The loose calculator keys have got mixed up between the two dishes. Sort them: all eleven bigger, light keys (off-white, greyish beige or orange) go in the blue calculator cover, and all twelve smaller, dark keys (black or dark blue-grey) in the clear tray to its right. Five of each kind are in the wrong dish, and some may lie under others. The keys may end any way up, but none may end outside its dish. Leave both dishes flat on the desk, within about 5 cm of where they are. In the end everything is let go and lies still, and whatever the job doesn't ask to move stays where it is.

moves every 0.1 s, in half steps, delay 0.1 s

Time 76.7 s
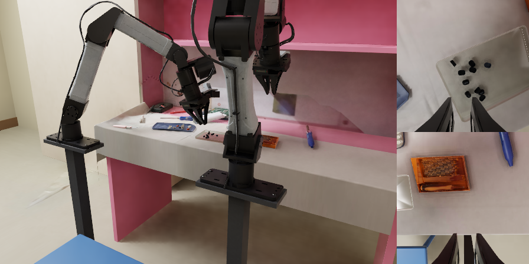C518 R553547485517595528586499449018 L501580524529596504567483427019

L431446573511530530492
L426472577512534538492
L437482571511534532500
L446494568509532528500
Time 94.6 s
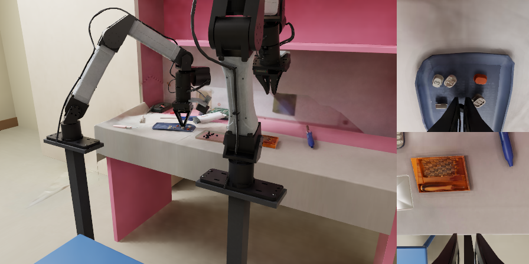C518 R553547485517594528586499449017 L483588543497600499481498402007

L507372519515496486494
L503394517512496488494
L502412514512496490494
L506470511505500495494
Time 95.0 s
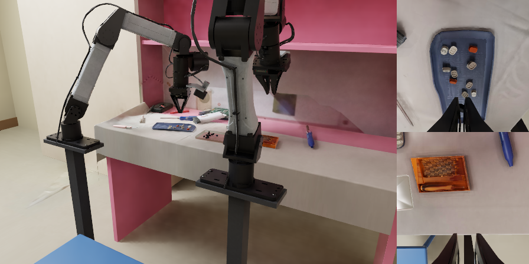C518 R553547485517594528586499449018 L483576543497600501481500402007

L509518506498506498494
L507524505496506497494
L502526502498506502494
L498514500
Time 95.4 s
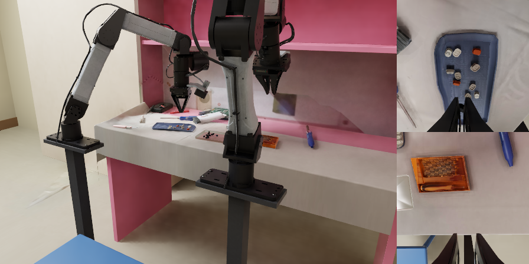C518 R553547485517594528586499449018 L483579544498600500481500402007

hold
hold
hold
L516484476501502492494
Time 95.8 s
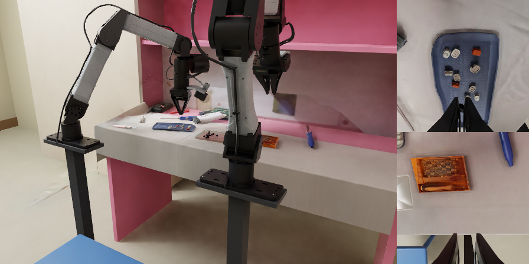C518 R553547485517594528586499449017 L483580544498600500480499402007

L533470451503498484494
L552472418502494476494
L569472390501488468494
L572474384502482462494
